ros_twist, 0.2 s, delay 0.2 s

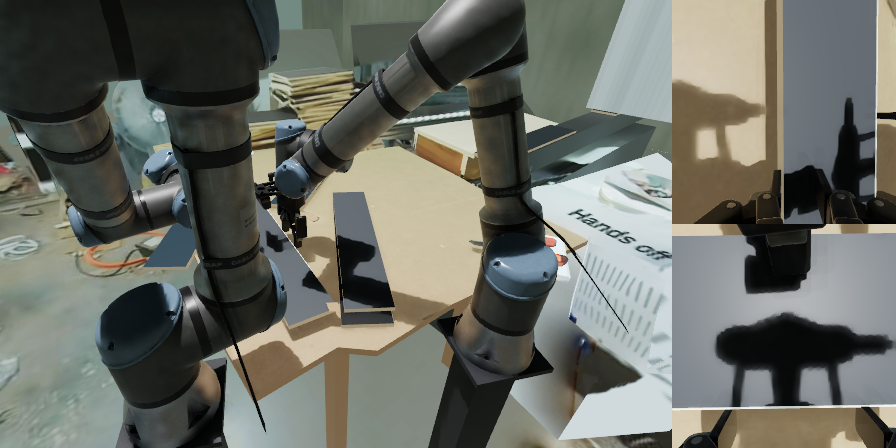R 416 56 30, -2 6 -100, 97 26 0, 88. L 381 168 52, 23 -45 -86, 23 -84 50, 29. Camera -401 111 584, 83 -18 -53, -22 -98 0

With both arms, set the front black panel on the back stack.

right_twist: {linear: {x: 0.004, y: -0.007, z: 0.001}, angular: {x: 0.00, y: 0.00, z: 0.00}}
right_gripper: {position: 0.088}
left_twist: {linear: {x: 0.005, y: -0.004, z: -0.002}, angular: {x: 0.00, y: 0.00, z: 0.00}}
left_gripper: {position: 0.028}
